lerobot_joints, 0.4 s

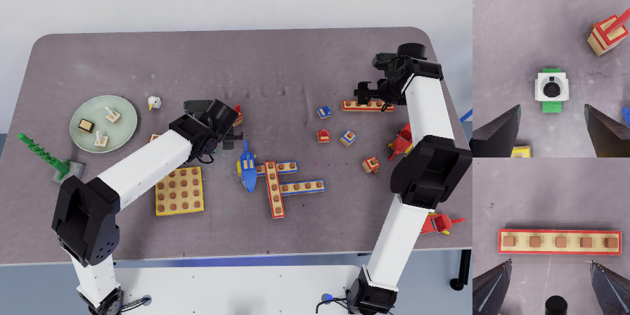R joints -13 133 122 -56 -4 -10, 536 -404 83, 38 -1 -93, -2 -100 0, 69. L joints -38 111 88 -42 -19 -36, 400 69 99, 49 2 -87, 5 -100 0, 56. Camera 2 5 866, 41 -1 -91, 0 -100 1
{"right_j1.pos": -13.0, "right_j2.pos": 133.1, "right_j3.pos": 122.1, "right_j4.pos": -55.9, "right_j5.pos": -4.2, "right_j6.pos": -10.4, "right_grip.pos": 78, "left_j1.pos": -37.8, "left_j2.pos": 110.8, "left_j3.pos": 87.6, "left_j4.pos": -42.2, "left_j5.pos": -19.4, "left_j6.pos": -35.5, "left_grip.pos": 64}

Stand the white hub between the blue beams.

{"right_j1.pos": -13.0, "right_j2.pos": 133.2, "right_j3.pos": 122.4, "right_j4.pos": -56.0, "right_j5.pos": -4.2, "right_j6.pos": -10.4, "right_grip.pos": 79, "left_j1.pos": -37.4, "left_j2.pos": 112.2, "left_j3.pos": 87.4, "left_j4.pos": -40.2, "left_j5.pos": -19.4, "left_j6.pos": -35.0, "left_grip.pos": 63}
